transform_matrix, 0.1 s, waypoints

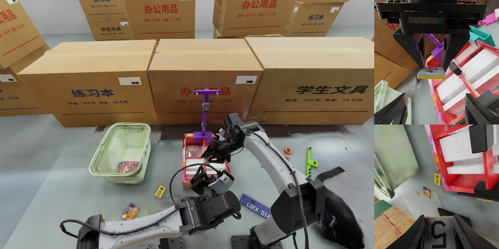R 287 -7 222, 0 68 -73, -29 -70 -65, 33. L 208 1 240, 94 -9 -32, -28 -71 -64, 62. Camera -71 69 822, 68 1 -73, -1 -100 -2
right matrix: 0.956 -0.293 0.001 0.287 -0.214 -0.699 0.682 -0.007 -0.199 -0.653 -0.731 0.222; gripper: 0.033
left matrix: 0.169 -0.281 0.945 0.208 -0.698 -0.711 -0.087 0.001 0.696 -0.644 -0.316 0.240; gripper: 0.062

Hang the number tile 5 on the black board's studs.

right matrix: 0.960 -0.281 0.003 0.287 -0.208 -0.704 0.679 -0.007 -0.189 -0.652 -0.735 0.222; gripper: 0.022
left matrix: 0.155 -0.284 0.946 0.221 -0.702 -0.706 -0.097 0.001 0.695 -0.649 -0.309 0.240
